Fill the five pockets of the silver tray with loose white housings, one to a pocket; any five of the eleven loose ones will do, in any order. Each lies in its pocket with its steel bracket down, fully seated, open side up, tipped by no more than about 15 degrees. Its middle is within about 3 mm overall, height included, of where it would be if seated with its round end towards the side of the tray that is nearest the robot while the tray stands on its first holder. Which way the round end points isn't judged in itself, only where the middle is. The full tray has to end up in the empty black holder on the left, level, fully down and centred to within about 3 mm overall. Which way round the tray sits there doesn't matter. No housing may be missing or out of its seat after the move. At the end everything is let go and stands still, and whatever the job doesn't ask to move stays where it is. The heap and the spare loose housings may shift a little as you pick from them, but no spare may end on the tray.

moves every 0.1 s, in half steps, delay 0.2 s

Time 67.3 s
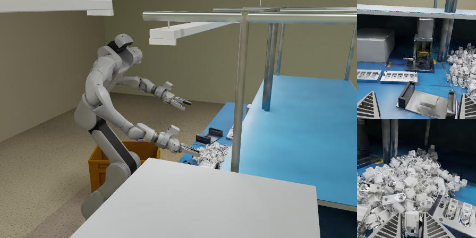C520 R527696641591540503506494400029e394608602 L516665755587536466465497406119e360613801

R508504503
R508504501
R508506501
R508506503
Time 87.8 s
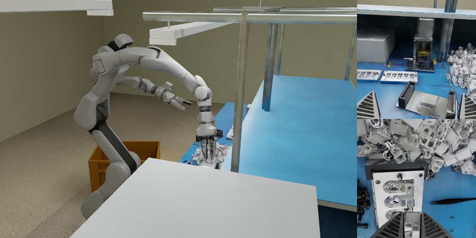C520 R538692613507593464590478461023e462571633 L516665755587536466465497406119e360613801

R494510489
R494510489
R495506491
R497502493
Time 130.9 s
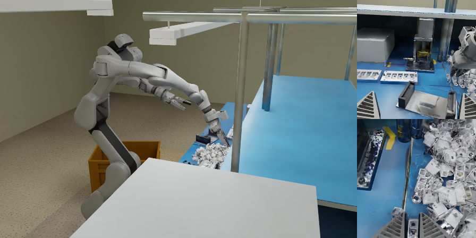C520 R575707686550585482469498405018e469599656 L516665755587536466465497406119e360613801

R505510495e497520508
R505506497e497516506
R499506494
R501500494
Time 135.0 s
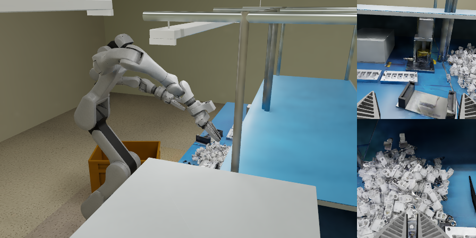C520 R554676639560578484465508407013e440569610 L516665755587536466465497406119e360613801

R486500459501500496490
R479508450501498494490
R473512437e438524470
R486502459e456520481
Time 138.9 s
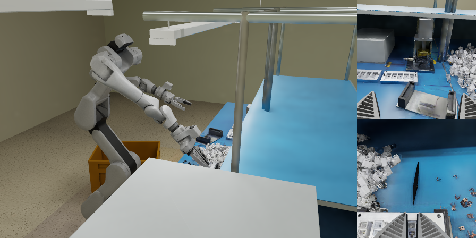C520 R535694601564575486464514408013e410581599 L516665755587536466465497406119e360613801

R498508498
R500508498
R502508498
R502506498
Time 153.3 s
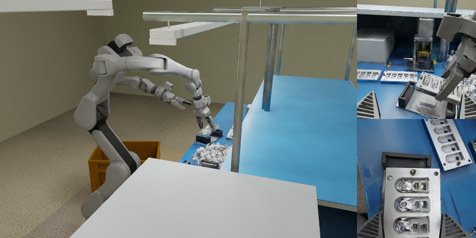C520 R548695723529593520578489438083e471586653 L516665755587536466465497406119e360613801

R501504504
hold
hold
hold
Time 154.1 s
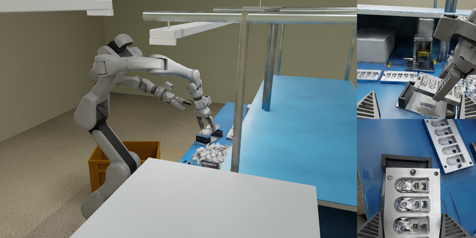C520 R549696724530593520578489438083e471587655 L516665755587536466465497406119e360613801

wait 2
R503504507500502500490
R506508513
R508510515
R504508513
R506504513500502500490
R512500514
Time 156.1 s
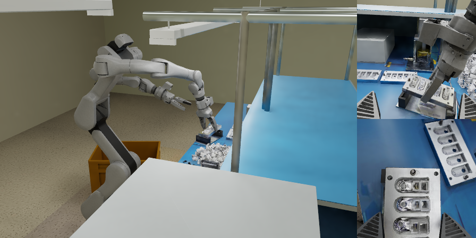C520 R553699732530594519576489437083e472594665 L516665755587536466465497406119e360613801

R498504498
R498504498
R496504497
R496506497
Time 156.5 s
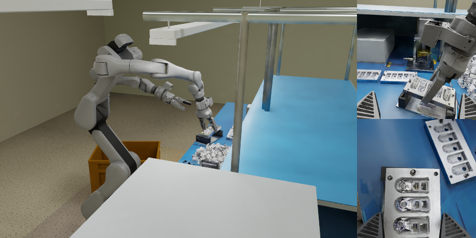C520 R553700731530593520577489437083e471594664 L516665755587536466465497406119e360613801

R496508497e498518502
R496510497e498518502
R494512497
R496510497
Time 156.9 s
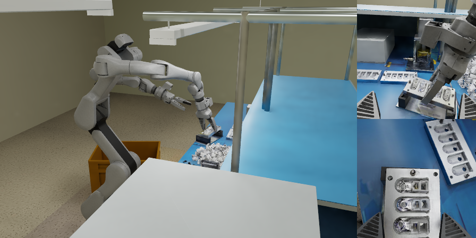C520 R553700731531593520577488437083e471595664 L516665755587536466465497406119e360613801

R496508497
R496508497
R494508497
R494506497
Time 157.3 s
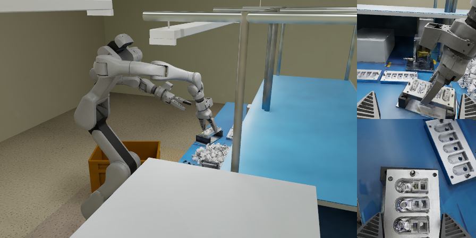C520 R553701731531593520576488437082e471597664 L516665755587536466465497406119e360613801

R494506497
R495504495
R495504495
R494504497
R494504497
R495504495
R492504499
R490502500
R488502502498498502490
R487502504
R487502504
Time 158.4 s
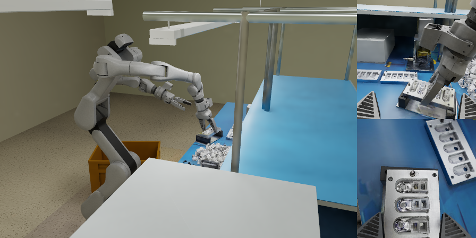C520 R553701732531593520577488437082e471597664 L516665755587536466465497406119e360613801

R490502502
R490502502
R490504502
R490506502
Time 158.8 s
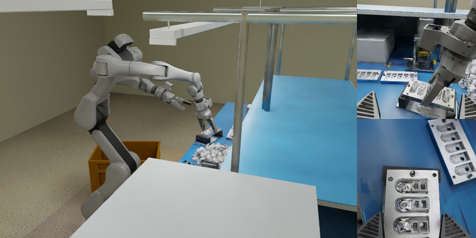C520 R552701732531593519577487437082e471597664 L516665755587536466465497406119e360613801

R490506502
R492508501
R492508501e498516502
R494508501e498516502
R492510499
R492506501
R494504501
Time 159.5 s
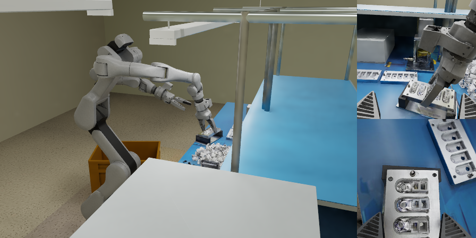C520 R552702732531593519577487438082e471599664 L516665755587536466465497406119e360613801

R494504501
R494504501
R494504501
R494504501
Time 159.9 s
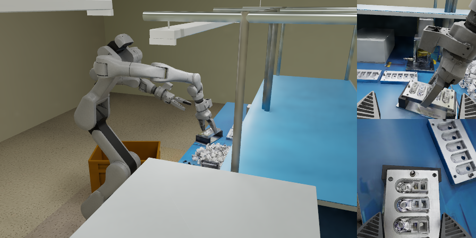C520 R552702732531593519577487437082e471599664 L516665755587536466465497406119e360613801

R494502499
R494502499
R494504501502500502519
R494504501502500502519
R494502499500500502516
hold
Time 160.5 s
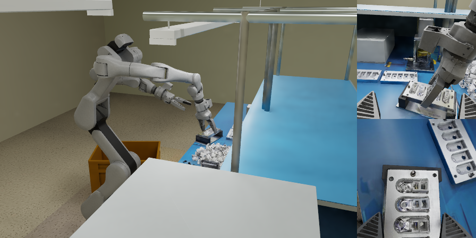C520 R551703732530593520577488437097e471599664 L516665755587536466465497406119e360613801

hold
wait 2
R507488497
R513474494499500496500
R511468494
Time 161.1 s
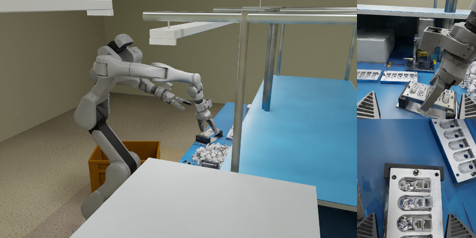C520 R551702732529594520577489437099e471598664 L516665755587536466465497406119e360613801

R503466496
R497460495
R492454497
R487440494500500500500
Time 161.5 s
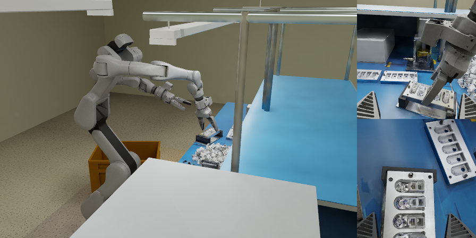C520 R552697731531593519577487438099e471596662 L516665755587536466465497406119e360613801

R483428493
R483424489500500502500e502466476
R483426489
R488440488
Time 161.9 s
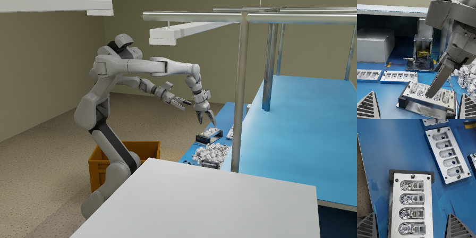C520 R548684730530593519577488438099e471589658 L516665755587536466465497406119e360613801

R493448493
R499470496
R502486498e499482492
R502494500e499486494
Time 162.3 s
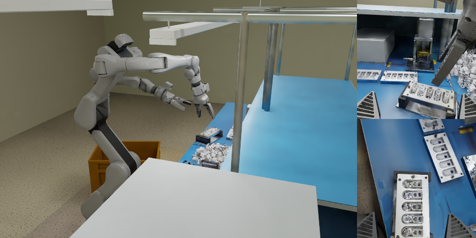C520 R546675729529594519577489437099e471584656 L516665755587536466465497406119e360613801

R503494505
R501496504
R499498504
R499498504
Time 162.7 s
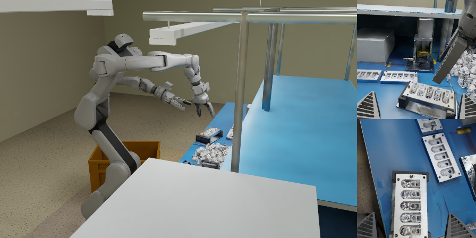C520 R546674728530594519577488438099e471582656 L516665755587536466465497406119e360613801

hold
hold
hold
hold
hold
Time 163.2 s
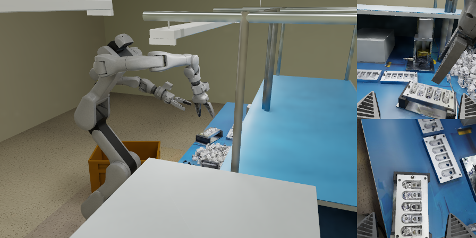C520 R546674729530594519577488438099e471582655 L516665755587536466465497406119e360613801

hold
hold
hold
hold
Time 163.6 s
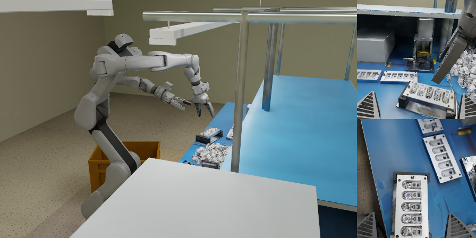C520 R546674729530594519577488438099e471582655 L516665755587536466465497406119e360613801

hold
hold
hold
hold
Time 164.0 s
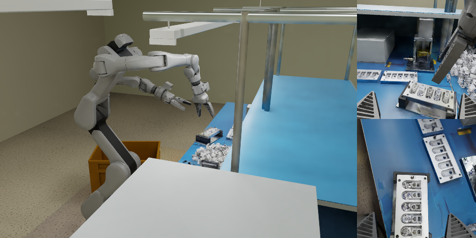C520 R546674729530594519577488438099e471582655 L516665755587536466465497406119e360613801

hold
hold
hold
hold
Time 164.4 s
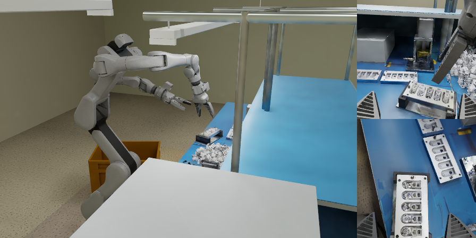C520 R546674729530594519577488438099e471582655 L516665755587536466465497406119e360613801

done
